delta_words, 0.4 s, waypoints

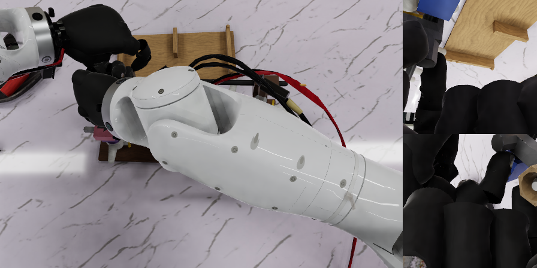R -139 564 284, 17 89 43, 94 -1 -35, 24, tips -15 -125 207, -7 -154 200, -24 -125 103, -9 -127 94, 10 -120 89. L -132 572 330, 38 85 -36, 65 4 76, 9, tips 6 151 190, 4 160 183, -15 136 94, 0 135 82, 16 127 79. Camera 700, -2 93 36, 100 2 0

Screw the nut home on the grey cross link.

R right 0 tipaway 0 open 12t500500500i500500500 L right 0 close 9t500500500i500500500
